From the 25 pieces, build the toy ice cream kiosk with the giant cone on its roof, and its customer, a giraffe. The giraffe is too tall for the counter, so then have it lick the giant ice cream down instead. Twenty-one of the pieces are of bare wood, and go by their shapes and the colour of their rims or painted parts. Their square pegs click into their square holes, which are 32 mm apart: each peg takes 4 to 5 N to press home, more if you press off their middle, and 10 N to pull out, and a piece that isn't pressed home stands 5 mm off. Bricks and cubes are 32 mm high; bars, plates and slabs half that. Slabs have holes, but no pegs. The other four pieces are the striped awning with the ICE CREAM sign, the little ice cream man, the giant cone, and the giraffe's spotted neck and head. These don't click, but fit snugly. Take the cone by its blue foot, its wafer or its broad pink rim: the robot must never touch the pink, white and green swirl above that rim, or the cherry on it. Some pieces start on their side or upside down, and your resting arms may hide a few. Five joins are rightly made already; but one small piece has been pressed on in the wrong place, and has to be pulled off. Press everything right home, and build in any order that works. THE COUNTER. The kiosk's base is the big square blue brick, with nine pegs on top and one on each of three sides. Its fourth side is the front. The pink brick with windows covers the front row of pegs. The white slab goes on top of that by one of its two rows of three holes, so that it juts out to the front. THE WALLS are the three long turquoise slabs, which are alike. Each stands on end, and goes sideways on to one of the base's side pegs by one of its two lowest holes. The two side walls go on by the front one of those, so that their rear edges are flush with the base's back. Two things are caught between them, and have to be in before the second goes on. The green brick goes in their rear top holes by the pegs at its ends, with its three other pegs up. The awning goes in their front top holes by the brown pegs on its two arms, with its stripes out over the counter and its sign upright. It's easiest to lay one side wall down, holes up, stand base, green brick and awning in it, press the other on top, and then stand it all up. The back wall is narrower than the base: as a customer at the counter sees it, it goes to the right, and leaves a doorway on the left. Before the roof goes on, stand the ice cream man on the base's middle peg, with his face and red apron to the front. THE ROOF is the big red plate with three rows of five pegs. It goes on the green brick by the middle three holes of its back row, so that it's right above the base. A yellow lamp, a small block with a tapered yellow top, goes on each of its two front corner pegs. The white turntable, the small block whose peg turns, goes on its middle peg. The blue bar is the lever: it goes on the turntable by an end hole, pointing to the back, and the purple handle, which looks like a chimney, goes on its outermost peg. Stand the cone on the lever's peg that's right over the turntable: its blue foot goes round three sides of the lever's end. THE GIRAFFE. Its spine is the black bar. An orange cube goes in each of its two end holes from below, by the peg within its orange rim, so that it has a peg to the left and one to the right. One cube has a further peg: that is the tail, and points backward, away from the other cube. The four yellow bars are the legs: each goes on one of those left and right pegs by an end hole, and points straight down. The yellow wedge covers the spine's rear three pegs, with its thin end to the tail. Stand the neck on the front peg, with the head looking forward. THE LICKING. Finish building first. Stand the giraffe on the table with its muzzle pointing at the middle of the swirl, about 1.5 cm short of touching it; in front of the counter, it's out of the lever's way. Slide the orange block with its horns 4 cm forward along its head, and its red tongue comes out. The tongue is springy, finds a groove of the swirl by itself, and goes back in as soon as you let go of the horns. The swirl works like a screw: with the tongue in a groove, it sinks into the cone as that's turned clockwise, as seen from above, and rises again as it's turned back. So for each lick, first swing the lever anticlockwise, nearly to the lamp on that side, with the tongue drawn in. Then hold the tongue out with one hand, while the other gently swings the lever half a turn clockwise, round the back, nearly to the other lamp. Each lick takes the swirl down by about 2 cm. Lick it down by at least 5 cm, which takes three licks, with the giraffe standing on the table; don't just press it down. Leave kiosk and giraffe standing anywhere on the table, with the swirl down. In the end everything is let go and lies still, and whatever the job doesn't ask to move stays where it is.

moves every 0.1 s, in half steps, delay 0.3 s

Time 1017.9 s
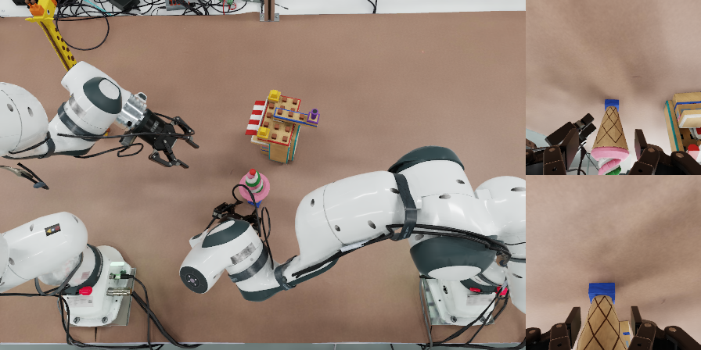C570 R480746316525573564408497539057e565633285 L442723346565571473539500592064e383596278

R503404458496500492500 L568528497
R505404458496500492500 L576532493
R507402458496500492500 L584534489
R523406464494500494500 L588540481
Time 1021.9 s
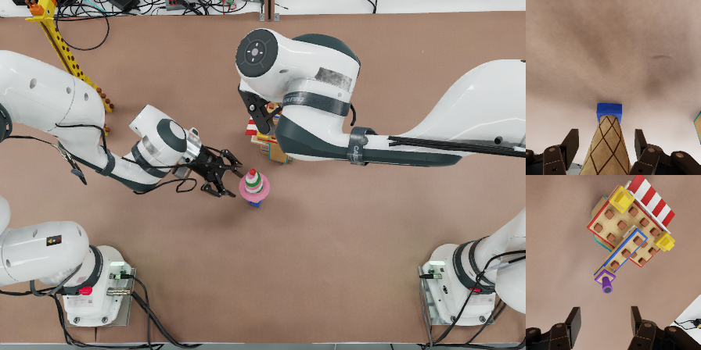C570 R521679366531589533455483588057e606600290 L474747331565570472539500592064e378606311

R537492557488510514500
R527492540490506512500
R531492543490506512500
R535494545490506512500
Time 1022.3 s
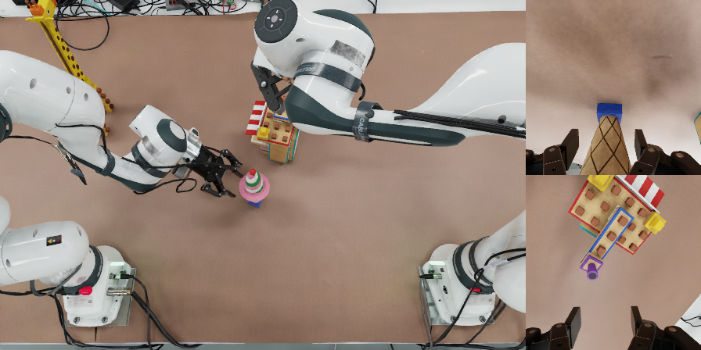C570 R528679376530591529462484591057e608600292 L474747331565570472539500592064e378606311

R543496553490508514500
R531496539490504512500
R537498539490506512500
R539500539490506514500
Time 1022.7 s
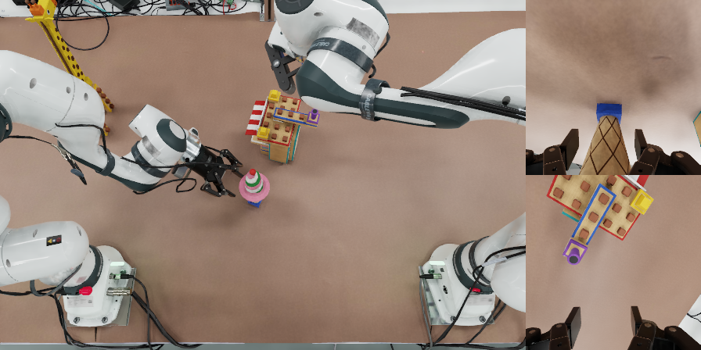C570 R534679385529592526469484594057e609600294 L474747331565570472539500592064e378606311

R547502547490508514500
R535502535490506512500
R541506535490506512500
R543510535492506514500
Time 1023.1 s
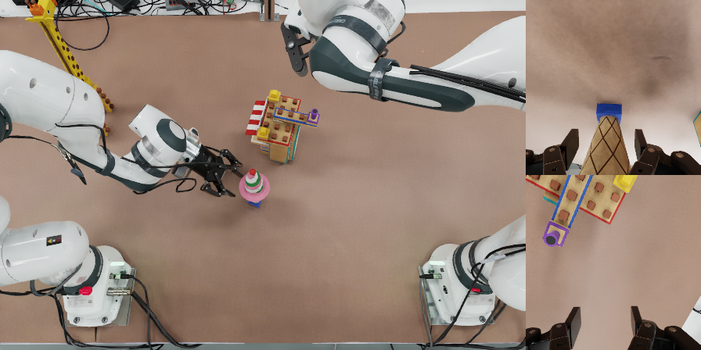C570 R542679393527594522475484596057e611600296 L474747331565571472539500592064e378606311

R551514543492508516500
R540512531492506514500
R544512531492506514500
R548514531492508514500
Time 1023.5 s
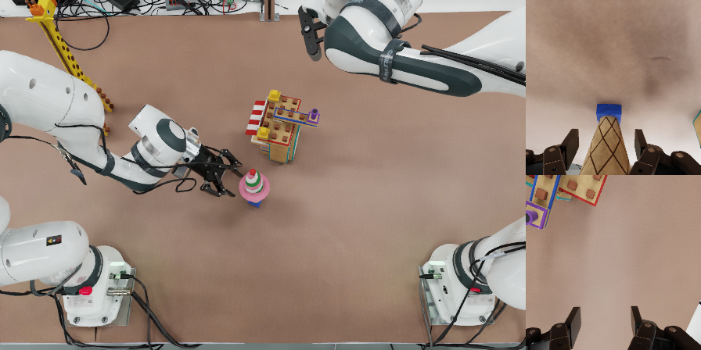C570 R550681400524595519482485597057e613600298 L473747331565571472539500592064e378606311

R555516535492510516500
R542512527492506514500
R546516527492506514500
R548518527492508514500
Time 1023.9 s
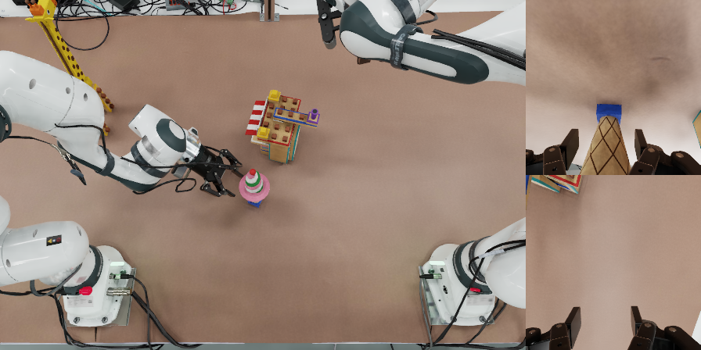C570 R559683407522596515490487599057e614600299 L473747331565571472539500592064e378605311

R556524531492510516500
R540518523494506514500
R544524523494508516500
R546530521494510516500
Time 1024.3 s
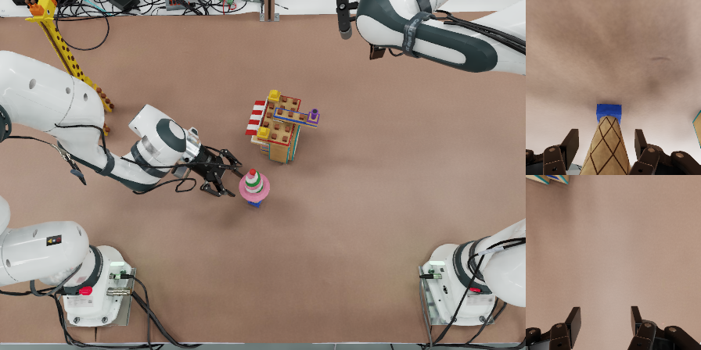C570 R569686411519597512497489599057e616600301 L473747331565571472539500592064e378605311

R558536523492512518500
R542526519494508514500
R544532517494510516500
R544538513494512516500
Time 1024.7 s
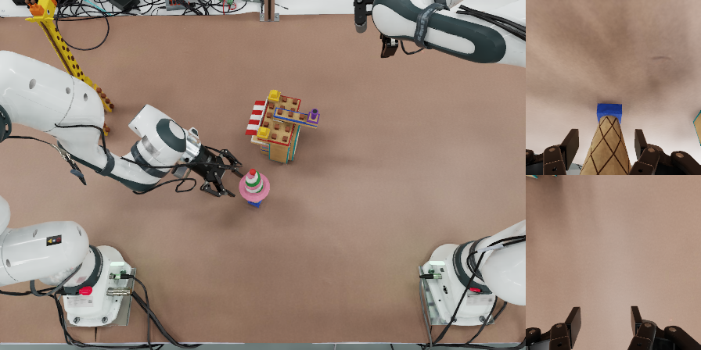C570 R579690415516598508505491599057e618600302 L473747331565571472539500592064e378605311

R552546513494514518500
R538536511496508516500
R534544511496508516500
R528554510496510516500
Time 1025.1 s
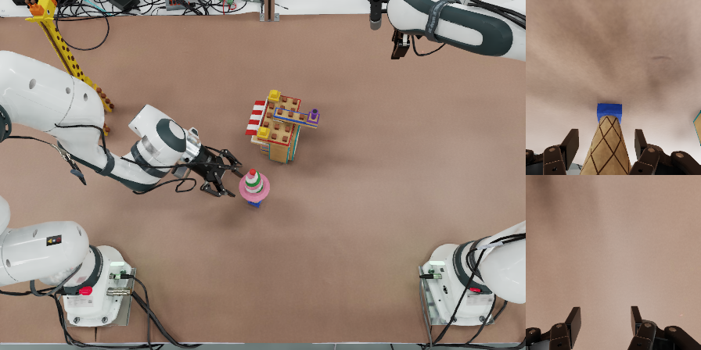C570 R588695417512599505514494599057e620601304 L473747331565571472539500592064e378605311

R526560510496512516500
R520552512498508514500
R512548516498506514500
R504540518498504512500
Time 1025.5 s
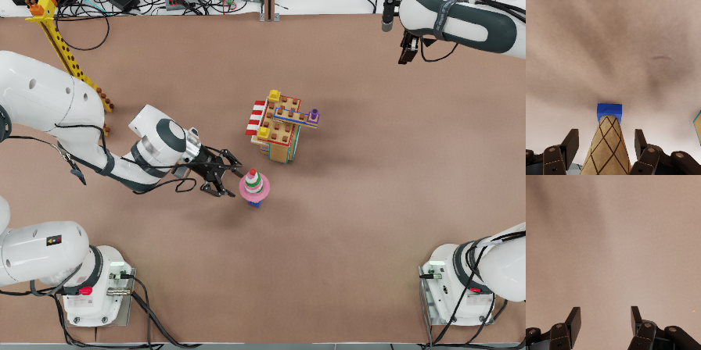C570 R595703418507600502522497597057e621601306 L473747331565571472539500592064e378605311

R498532518500504512500
R496528518500502510500
R496522516500500510500
R496514508500500510500
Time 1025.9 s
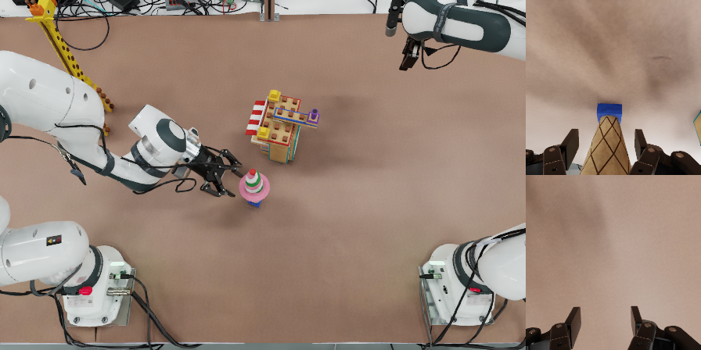C570 R598711420505600500527499596057e621603309 L473747331565571472539500592064e378605311

R498510504500498508500
R498506498500498508500
R496502494502498508500
R496498490502498508500
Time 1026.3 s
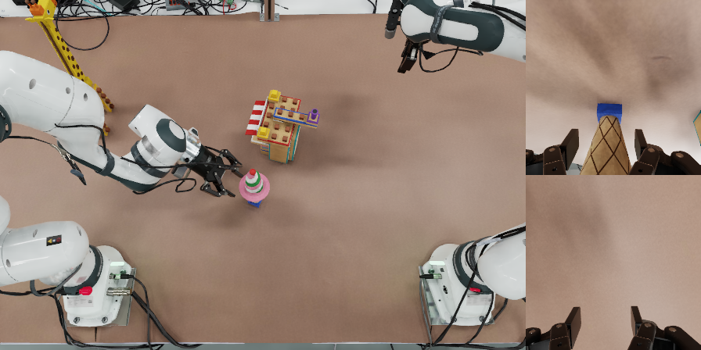C570 R599715420504600499529500596057e620604311 L473747331565571472539500592064e378605311

R494494492502496508500
R494490494502496508500
R492486496502496508500
R492486496502496508500
